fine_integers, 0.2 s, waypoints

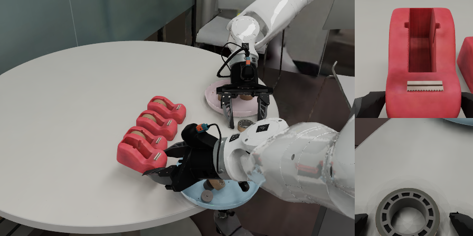R 268 -72 10, -22 73 -65, 96 29 0, 58. L 414 194 62, 88 -14 -45, -13 -99 6, 50. Camera 192 712 562, 26 -78 -57, -95 -32 0
26795,-7208,953,-14085,-18962,-6491,5754,41413,19405,6218,25782,-1215,15814,5005

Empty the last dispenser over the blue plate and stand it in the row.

26805,-7207,945,-14090,-18962,-6486,5754,43841,17512,6334,27292,-200,14838,840
